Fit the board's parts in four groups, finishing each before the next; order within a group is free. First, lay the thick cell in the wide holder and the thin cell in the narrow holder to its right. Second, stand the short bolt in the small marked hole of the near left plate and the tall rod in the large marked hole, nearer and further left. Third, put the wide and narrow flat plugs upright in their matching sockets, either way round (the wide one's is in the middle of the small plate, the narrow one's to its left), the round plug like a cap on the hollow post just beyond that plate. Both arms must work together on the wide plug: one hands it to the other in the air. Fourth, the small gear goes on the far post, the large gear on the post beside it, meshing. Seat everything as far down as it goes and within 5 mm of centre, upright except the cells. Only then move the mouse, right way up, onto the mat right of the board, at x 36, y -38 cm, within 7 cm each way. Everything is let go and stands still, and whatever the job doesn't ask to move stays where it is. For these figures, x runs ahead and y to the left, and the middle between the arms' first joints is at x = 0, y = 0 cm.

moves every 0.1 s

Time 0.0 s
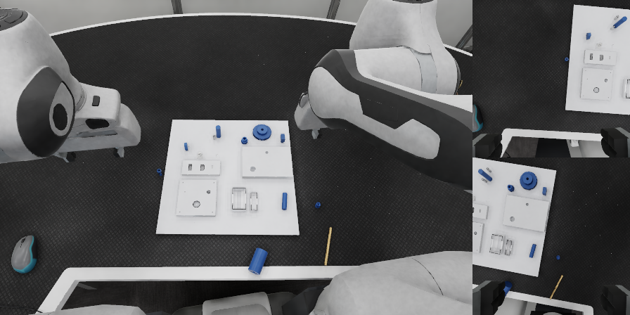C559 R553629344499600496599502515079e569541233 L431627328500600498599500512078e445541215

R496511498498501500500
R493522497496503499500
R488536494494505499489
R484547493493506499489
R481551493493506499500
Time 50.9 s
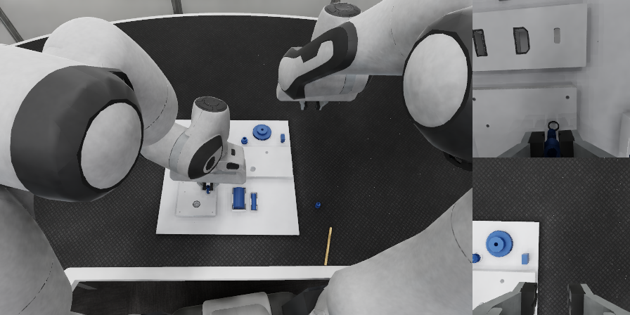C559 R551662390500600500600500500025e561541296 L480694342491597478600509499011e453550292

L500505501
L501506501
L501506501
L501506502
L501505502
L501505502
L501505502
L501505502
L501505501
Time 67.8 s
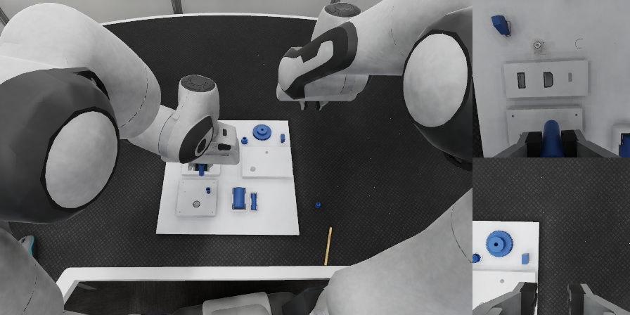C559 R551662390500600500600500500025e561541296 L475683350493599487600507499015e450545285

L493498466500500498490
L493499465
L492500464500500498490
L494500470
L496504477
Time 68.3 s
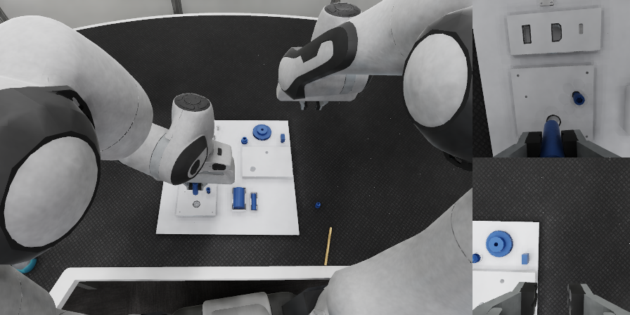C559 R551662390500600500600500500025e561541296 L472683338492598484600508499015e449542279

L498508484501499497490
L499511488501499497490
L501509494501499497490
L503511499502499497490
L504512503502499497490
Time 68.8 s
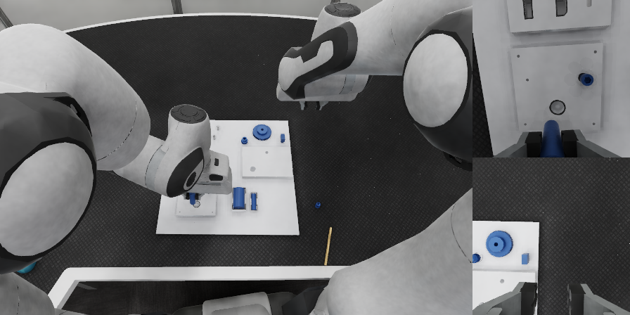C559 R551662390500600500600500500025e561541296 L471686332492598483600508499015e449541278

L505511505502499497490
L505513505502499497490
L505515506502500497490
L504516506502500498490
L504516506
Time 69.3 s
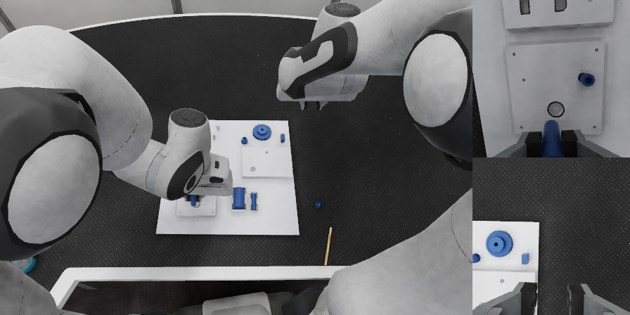C559 R551662390500600500600500500025e561541296 L471688331493598483600507499015e449542280

L503514506
L503512507
L504510508
L504508508
L504507508
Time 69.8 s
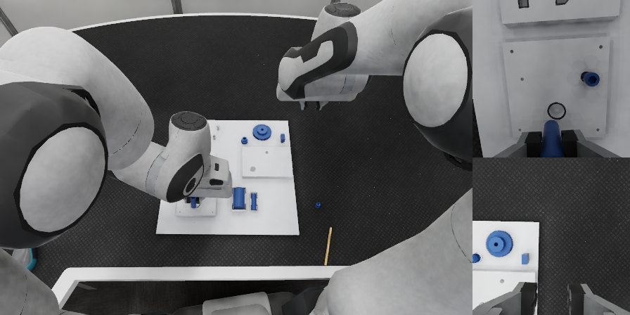C559 R551662390500600500600500500025e561541296 L471690331492598483600508499015e450543281

L504507508
L504507508
L504507507
L503505506
L502503505
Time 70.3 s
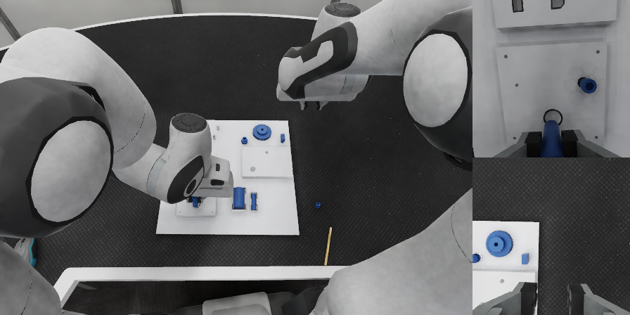C559 R551662390500600500600500500025e561541296 L472691332494599485600506499015e450544283

L500501504
L499500502
hold
hold
hold
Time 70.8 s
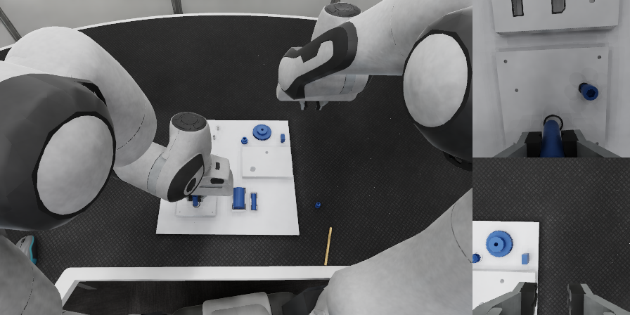C559 R551662390500600500600500500025e561541296 L472692333494599485600506499015e450545284

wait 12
L500500499
L500501500
L500502500
L500503500
L500504500
L500505500
L500505500
L500505500
L500505500
L500505500
L500505501
L500504501
L500503501
hold
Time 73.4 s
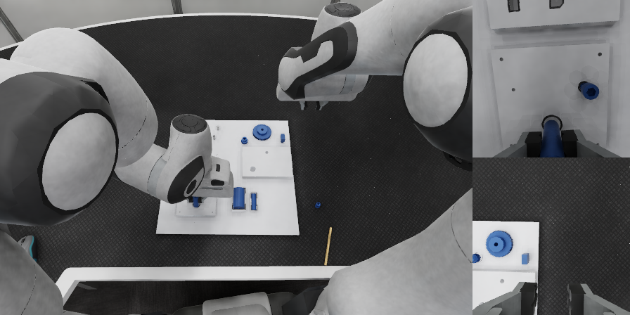C559 R551662390500600500600500500025e561541296 L472693333494599485600506499015e450545285

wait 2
L501500502
L501501504
L501501505
L502501506
L502502506
L502502505
L502502504
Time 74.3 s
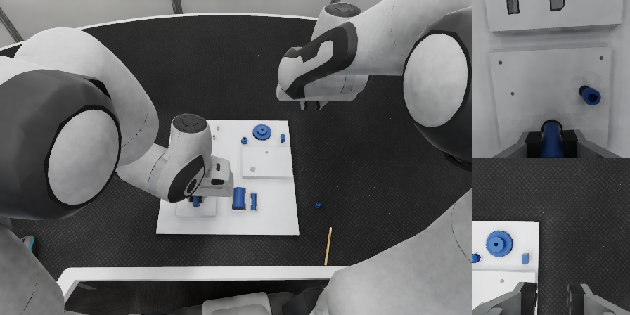C559 R551662390500600500600500500025e561541296 L472694334494599485600506499015e450546286

L502501504
L502500504
L502500505
L502499505
L502499505
L502499505
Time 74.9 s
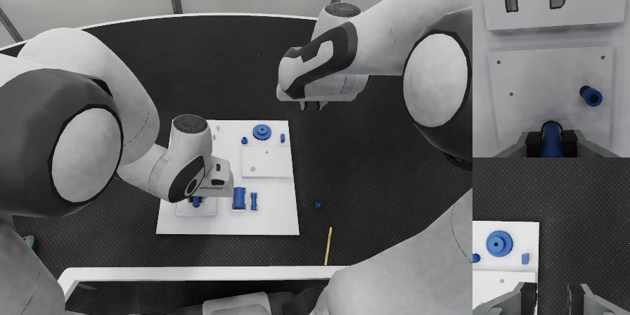C559 R551662390500600500600500500025e561541296 L472694334494599484600506499015e450546287

L502499505
L502499505
L502499505
L501499502503500498490
L500500500506500497490
L499500499507500497490
L499501498509500496490
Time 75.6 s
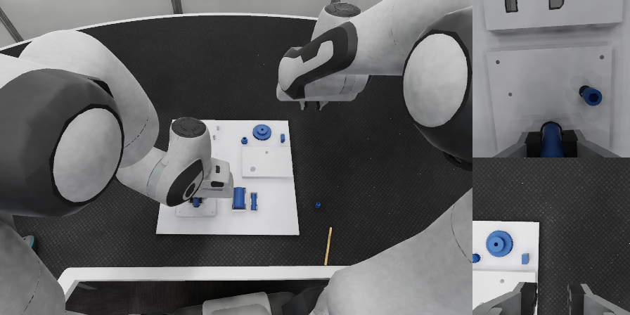C559 R551662390500600500600500500025e561541296 L472695333495599488600505499015e450546287

L498501498510500496490
L498501497511500495490
L498501497511499495490
L498500497508499496490
L498500498504499498490
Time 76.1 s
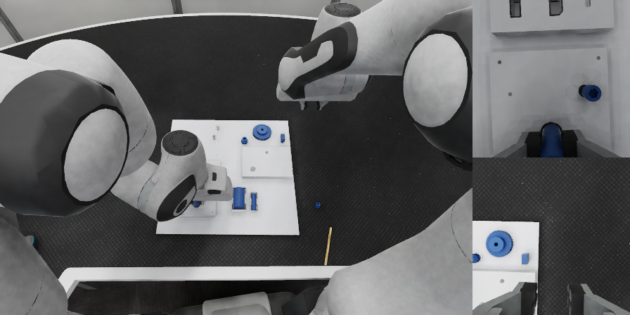C559 R551662390500600500600500500025e561541296 L472695333499600499600501500015e451546287

L498500498
L498500498
L498500498
L498500498
L499500498
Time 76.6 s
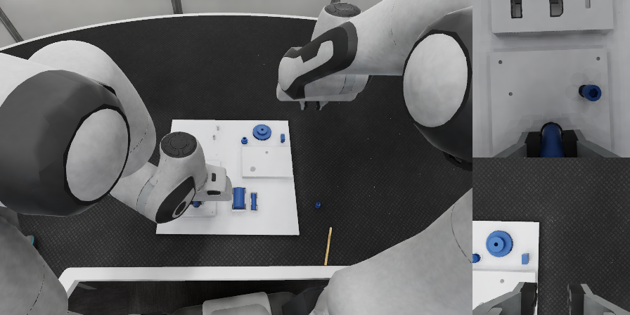C559 R551662390500600500600500500025e561541296 L472695333500600501600500500015e451546287

L499500498
L499500498
L499500498
L500499496
L501498494
L501498494500500500514
L501498494500500500513
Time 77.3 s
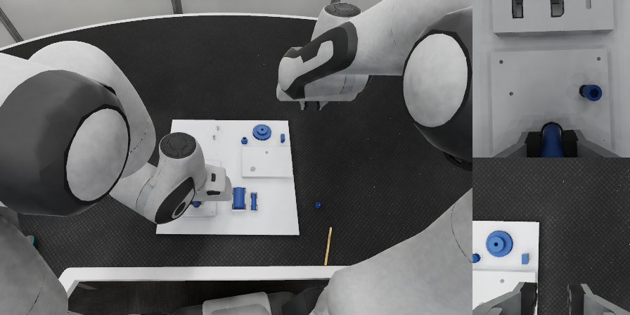C559 R551662390500600500600500500025e561541296 L472695333500600501600500500022e451546287

L501498494500501500513
L501498495
L502497495
L502497496
L501483498
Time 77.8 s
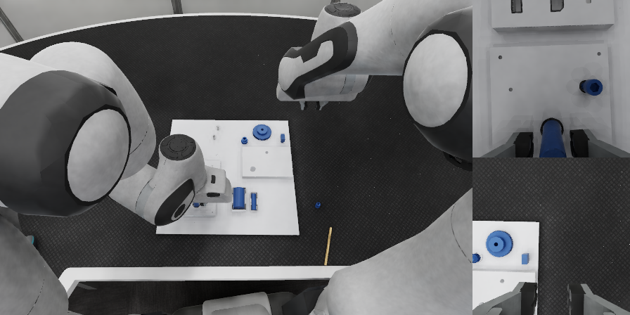C559 R551662390500600500600500500025e561541296 L472695332500600501600500500029e451546286

L501470501
L497464514500498500500
L491464527499497501500
L487469532498497501500
L486479540498497501500
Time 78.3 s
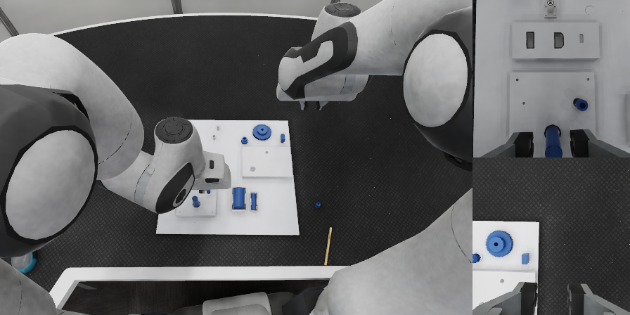C559 R551662390500600500600500500025e561541296 L471686338501600503600499504029e448542279

L488488545497497501500
L490494545497497501500
L491499548496497500500
L490504551496497500500
L490507550495497500500
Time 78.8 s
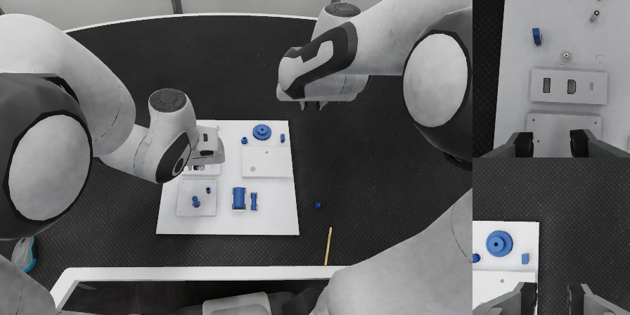C559 R551662390500600500600500500025e561541296 L467681353499600504600500509029e446543282

L490509552495497500500
L490509554495497499500
L491509552495497499500
L492511548495498499500
L493512541496498499500
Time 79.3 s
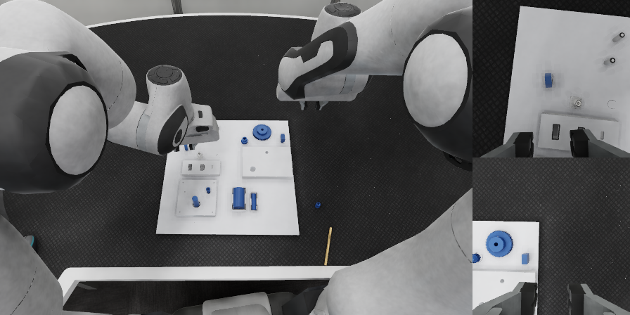C559 R551662390500600500600500500025e561541296 L462682369499600504599501515029e445548290

L495513535496499499500
L496512529496499499500
L496510525496500499500
L497508519496500499500
L497509514496500499500
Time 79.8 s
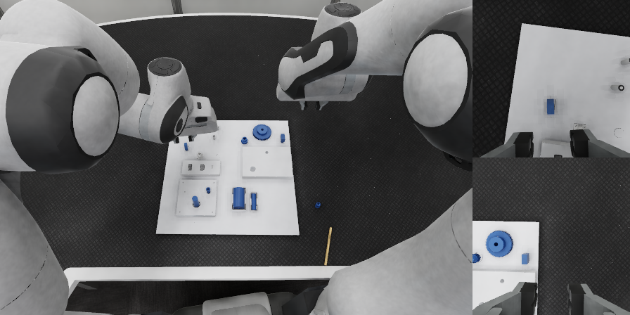C559 R551662390500600500600500500025e561541296 L461684377499600503599501517029e445552296

L498511511496500499500
L498513509496500499500
L498514508496500499500
L498514508496500498500
L498511508497500498500
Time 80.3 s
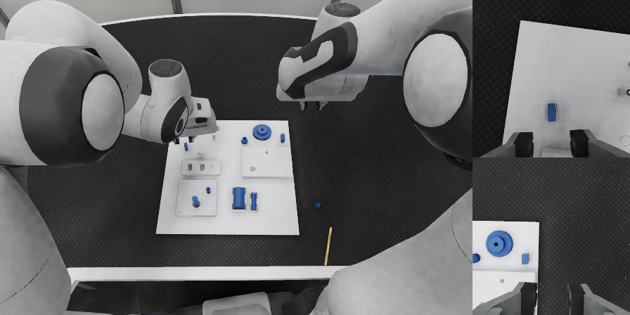C559 R551662390500600500600500500025e561541296 L461688378499600502598501517029e445553298

L499508508497500498500
L499506508
L499504507
L499504507
L499504507
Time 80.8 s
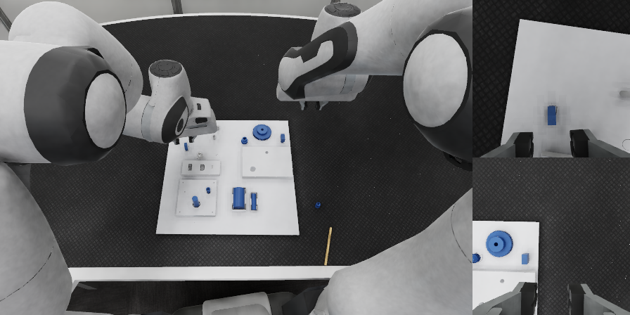C559 R551662390500600500600500500025e561541296 L461688378499600502598501518029e445554299

L499504506
L500503504
L501502501
hold
L502499499
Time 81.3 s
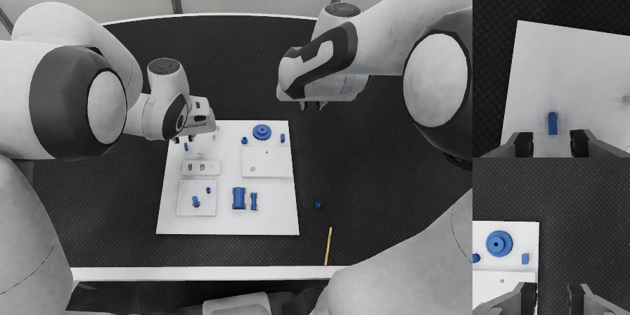C559 R551662390500600500600500500025e561541296 L460690380500600500599500517029e445556301

L501498499
L500498499
L499498499
L499499499
L499499499
L499499499
L499499499
L500499499
L500499499
L500499498
L500499498
L500499498
L500499498
L500499498
L500499498
L500505499
L500510499
L500511499
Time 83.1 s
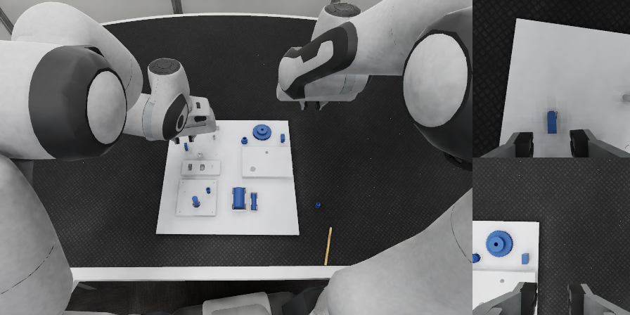C559 R551662390500600500600500500025e561541296 L460690380501600499599500517029e445556301

L500514501
L501516502
L501518503
L501518504
L501519506
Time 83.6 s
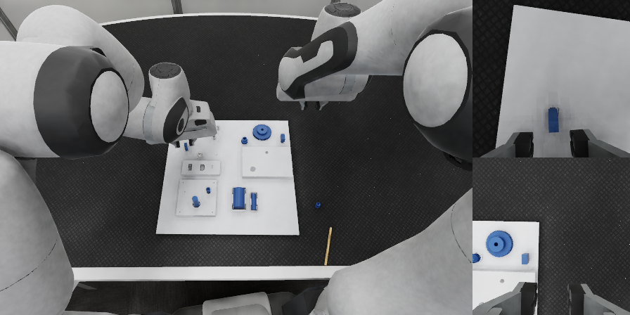C559 R551662390500600500600500500025e561541296 L460693378501600497599500517029e445557302

L501517507
L501516508
L501513509503501501500
L500511509503501501500
L500509510503501501500
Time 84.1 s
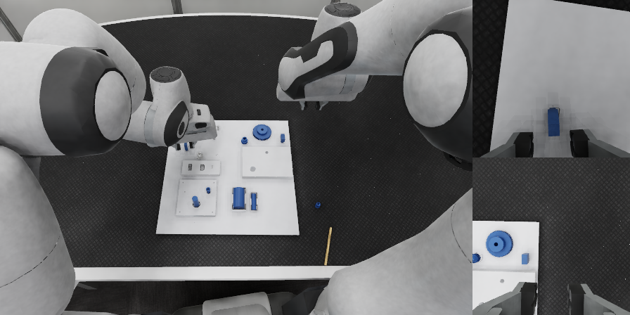C559 R551662390500600500600500500025e561541296 L460695377501600497599500517029e445558304

L500508510503501501500
L501508510503501501500
L501508510503501501500
L501508508
L501507506
L500504504
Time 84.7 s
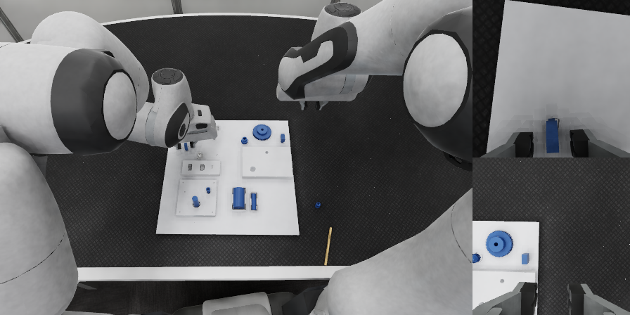C559 R551662390500600500600500500025e561541296 L460697379500600499599500516029e446560305

L500501502
hold
L500498500
L500498499
L500498498
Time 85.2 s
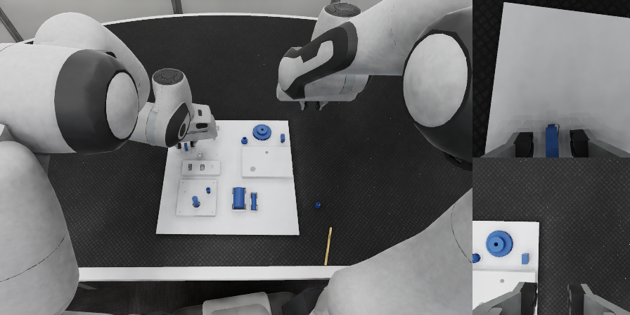C559 R551662390500600500600500500025e561541296 L460698380500600500599500516029e446561306

L500498498
L500498498
L500498498
L500498498
L500498498
L500498498
L500498498
L500498498
L500499498
L500499498
L500499498
L500499498500500500471
L500499498500500500471
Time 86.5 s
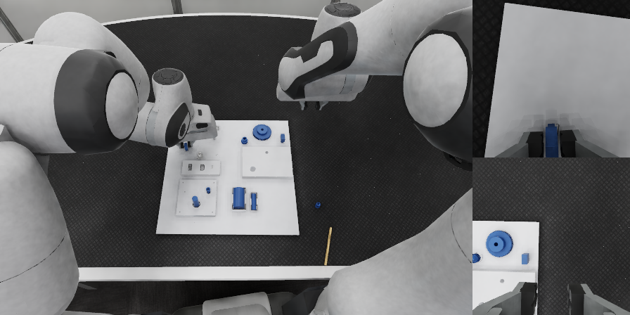C559 R551662390500600500600500500025e561541296 L460697380500600500599500516010e446560306

L500499498500500500487
L500500499500500500492
L500500499500500500492
L500500500500500500492
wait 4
L500489500
L500477499
L503470485497504504492
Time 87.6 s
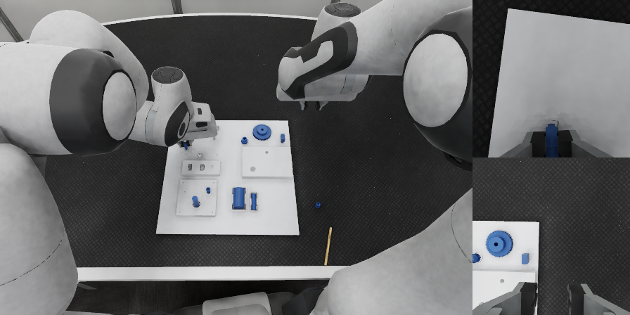C559 R551662390500600500600500500025e561541296 L460695380499600501599500516008e446559304

L506466469493508509492
L509474457491510511492
L509482455492510512492
L506491459493508510492
L502500467494507509492
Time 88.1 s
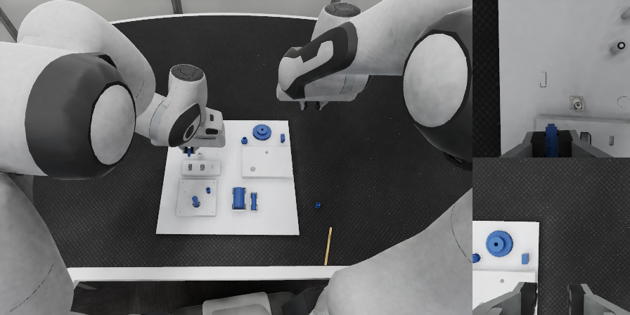C559 R551662390500600500600500500025e561541296 L465687368488599493599513504008e450551295

L498506475495506508492
L496507484496504506492
L496509491497502504492
L496509496498501503492
L497508499
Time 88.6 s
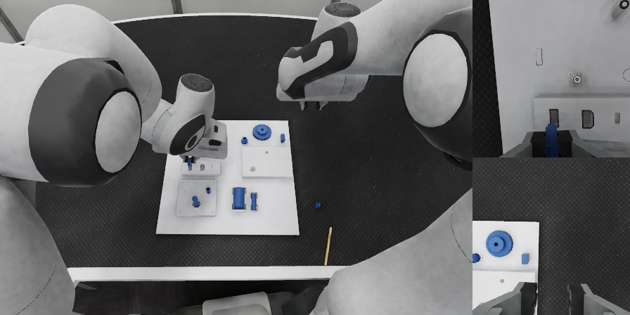C559 R551662390500600500600500500025e561541296 L465689362482598491598518499008e451551294

L498511501
L498513502
L499515502
L499515503
L500514504
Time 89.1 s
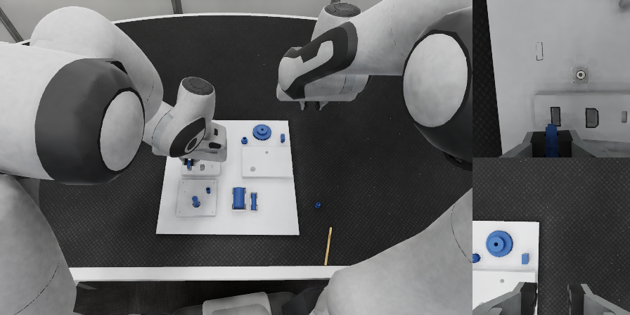C559 R551662390500600500600500500025e561541296 L465691361481598490598519499008e452551295

L500513505
L500511506
L501510507
L501509508
L501508508
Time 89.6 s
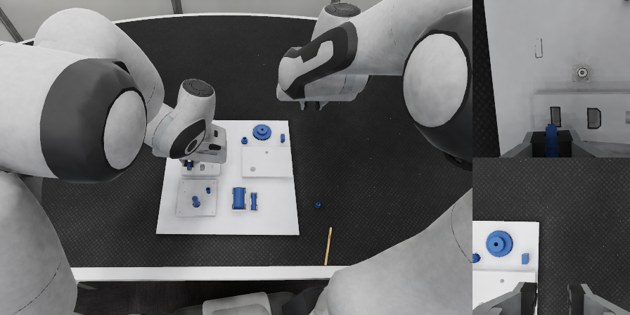C559 R551662390500600500600500500025e561541296 L465692360481598489598519499008e452552295

L501508507
L501506506
L501504504
L501501503
hold
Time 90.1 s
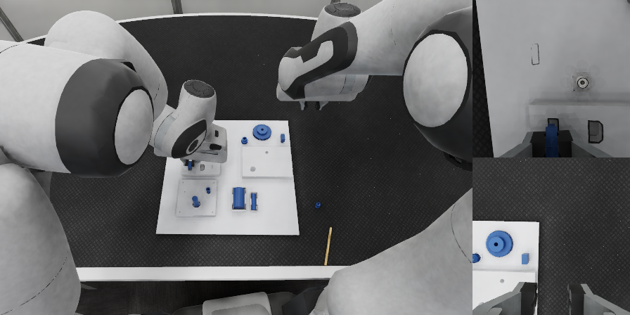C559 R551662390500600500600500500025e561541296 L465695362481598490598519499008e453554298

L500498500
L499498499
L499498498
L499498498
L499498498
L499498498
L499498498
L499498498
L499498498
L499498498
L499498498
L499498498
L499498498
L499498498
L499499498
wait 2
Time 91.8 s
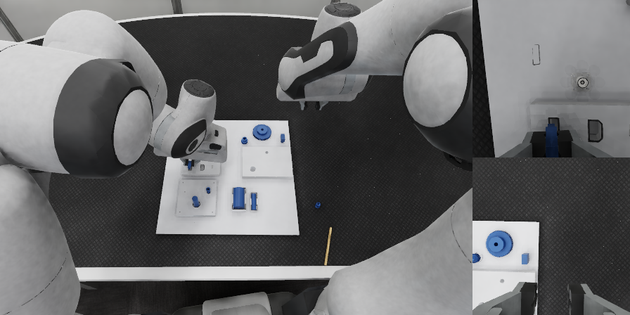C559 R551662390500600500600500500025e561541296 L465694362481598490598519499008e453554297

L500501500
L500502500
L500503500
L500504500
L500505501
L501506501
L501505501
L501505502
L501505502
L501505502
L501505502
L501505502
L501505502
L501505502
L501504503
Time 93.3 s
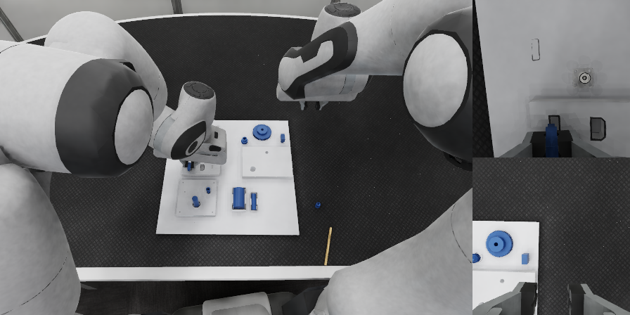C559 R551662390500600500600500500025e561541296 L465695361481597489598519498008e453554298

L502502503
L502501504
L501501503
L502501505
L503502505
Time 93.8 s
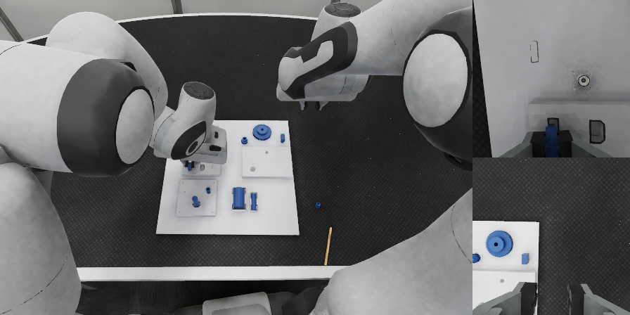C559 R551662390500600500600500500025e561541296 L465695362481598490598519498008e453554298

L503502506
L504502506
L504502505
L504502505
L503501505
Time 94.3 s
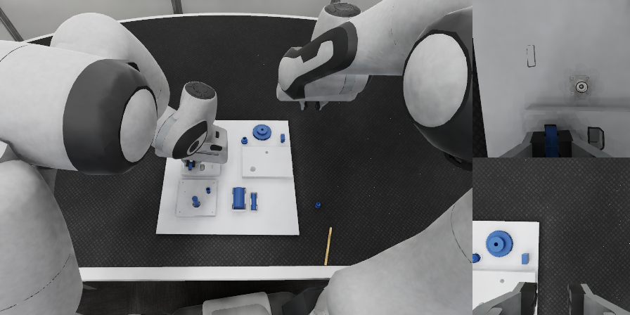C559 R551662390500600500600500500025e561541296 L465696363481598490598519498008e453555299

L503501505
L503501505
L503501505
L503500505
L503500505
L503500505
L503500505
L503500505
L503500505
L502501503502499497492
L500501501503499494492
L499502500504499492492
L499502499506499488492
L499502499507500486492
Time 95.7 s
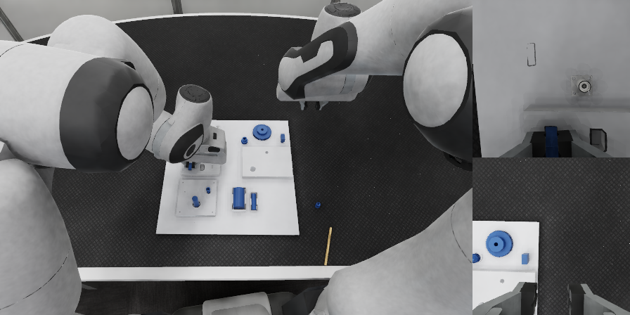C559 R551662390500600500600500500025e561541296 L465697362486599493599514500008e452555299

L498501499507500485492
L498501499507501485492
L498501499505501489492
L499500499503501493492
L499500499501500496492
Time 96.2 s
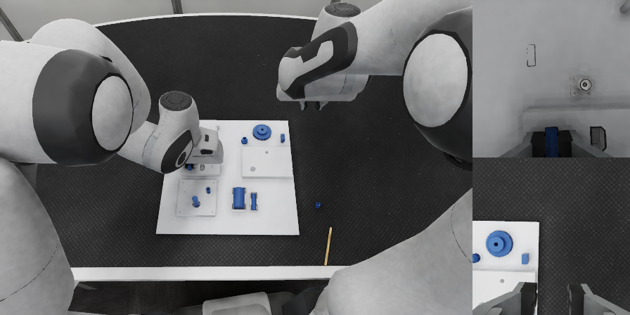C559 R551662390500600500600500500025e561541296 L465698362497600500600503500008e447555300

L499500499500500497492
hold
L499496497
L499491495
L499492495500501497514
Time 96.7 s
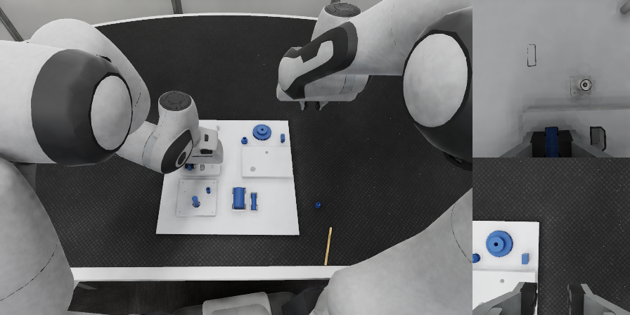C559 R551662390500600500600500500025e561541296 L465698362498600500600502501008e447555300

L499492495500501497514
L499492495500501498513
L498492494
L499492494
L499492494
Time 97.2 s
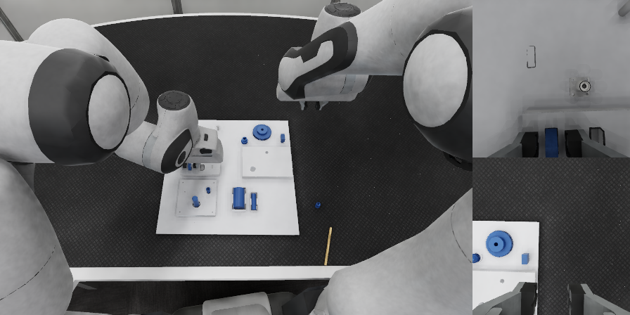C559 R551662390500600500600500500025e561541296 L465698363499600500600501500021e446555300

L498492494
L498493494
R501505490499500500500 L493481495
R502510479498500500500 L489469498
R503516466497500500500 L479463502
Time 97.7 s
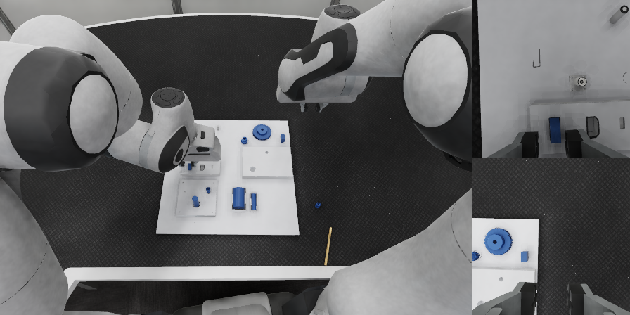C559 R551664387500600498600500500025e561541296 L463692362501600501600499500021e444551296

R504519457496500500500 L469462504
R504519452 L462464504
R503511464 L471476501
R503511464500500501506 L471480502
R503512462500500501506 L471482502
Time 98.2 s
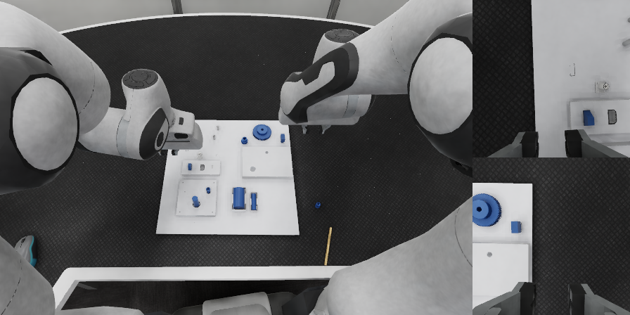C559 R553671374501600491600499500027e561540293 L451681364500600502600500500021e440545287

R504515456499500501505 L466480505
R503511466 L474484504
R503512464500500501505 L472482505
R503512463501500501505 L470481506
R504515457500500501500 L465479508
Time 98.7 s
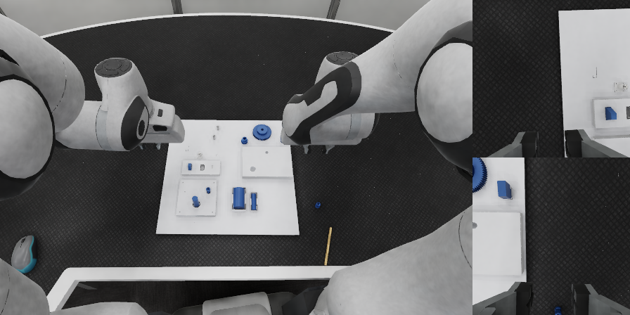C559 R554677361502599487600498500031e562539291 L439675365500600502600500500021e437543282

R503511466 L472483508
R503512464501500502500 L470482510
R503512463500500502500 L468481511
R504515458 L463478513
R503511467 L471483511
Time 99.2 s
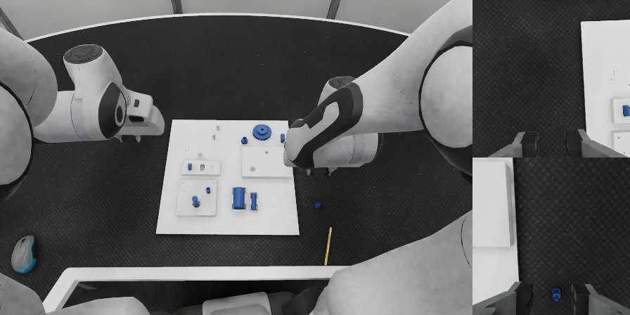C559 R556683348502598483600498499031e562539290 L427668367500600502600500500021e435541278

R503511469501499502500 L474485511
R503510473 L479488509
R503510474501499502500 L481489509
R503509476 L482490509
R503508480501499502500 L484491508
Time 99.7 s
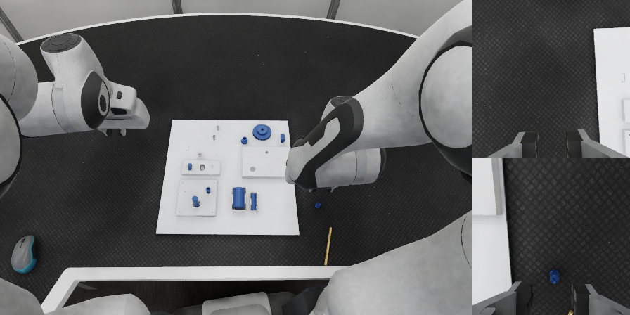C559 R557687338502598480600498499031e562539290 L419664368500600502600500499021e434540276

R503506486 L489493507
R502507490 L493495506
R502508493 L496497505
R502510493501499502500 L497498505
R502511494 L498499505
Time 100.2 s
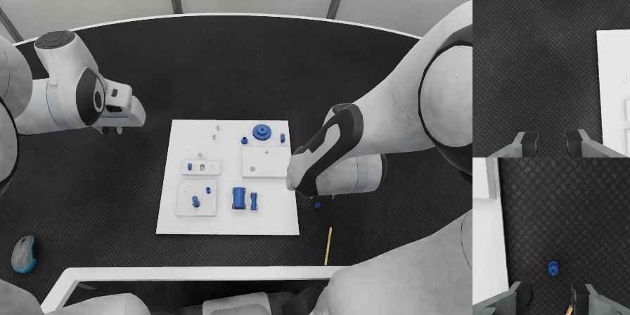C559 R557689335501598479600499499031e562539290 L418662369500600502600500499021e434540276

R502512494 L498499505
R502512495 L498499505
R502510496 L499501505
R502508498 L500503504
R501506499 L501504503
